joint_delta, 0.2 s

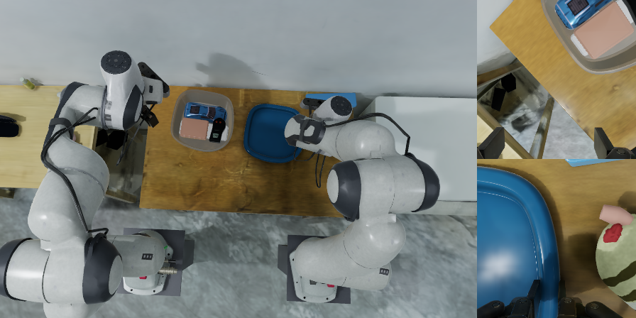R joints -6 18 10 -145 17 162 -13, 454 -258 16, 0 14 -99, -2 -99 -14, 21. L joints 2 -16 -4 -141 5 123 37, 438 306 256, -3 8 -100, -66 -75 -4, 88. Camera 69 -19 1358, 21 0 -98, 4 -100 0

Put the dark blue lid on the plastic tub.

R500495499496500498500493
